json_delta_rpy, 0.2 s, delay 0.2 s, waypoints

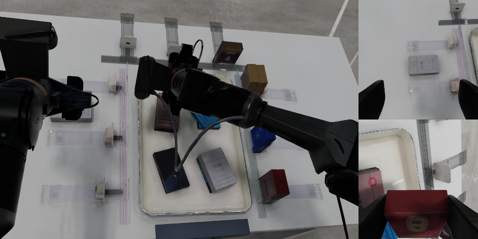R 410 47 118, 65 -2 -76, 75 -13 65, 54. L 279 284 259, 63 -2 -77, -4 -100 0, 72. Camera -8 199 719, 45 -23 -87, -9 -97 21

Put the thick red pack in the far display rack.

{"right": {"position": {"x": 9.5, "y": -5.5, "z": 3.8}, "rotation": {"roll": 9.1, "pitch": -0.7, "yaw": -9.6}, "grip": 0.49}, "left": {"position": {"x": -0.2, "y": -0.2, "z": -0.2}, "rotation": {"roll": 0.0, "pitch": 0.1, "yaw": -0.4}, "grip": 0.71}}
